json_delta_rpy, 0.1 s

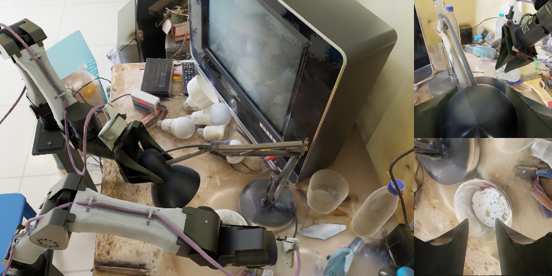R 503 -272 131, 51 34 -79, -16 -86 -48, 32. L 350 -125 242, 87 -46 16, -47 -88 2, 56. Camera 390 -579 944, 8 60 -80, 99 -13 0

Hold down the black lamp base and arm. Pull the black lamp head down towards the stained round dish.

{"right": {"position": {"x": -22.7, "y": -11.2, "z": 15.0}, "rotation": {"roll": -2.6, "pitch": 1.2, "yaw": -1.2}, "grip": 0.59}, "left": {"position": {"x": 1.5, "y": -10.6, "z": 0.0}, "rotation": {"roll": 0.1, "pitch": -0.2, "yaw": 2.3}, "grip": 0.16}}
